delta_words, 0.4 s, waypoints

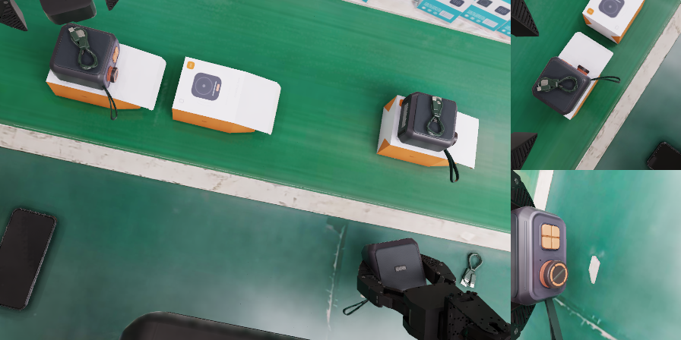R 345 785 18, -7 87 49, -99 1 -15, 89. L -169 635 347, 0 100 0, -94 0 -35, 108. Camera 845, 14 97 21, 99 -15 0

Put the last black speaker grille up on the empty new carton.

R left 121 up 21 away 114 ccw 27 close 15 L right 0 close 1
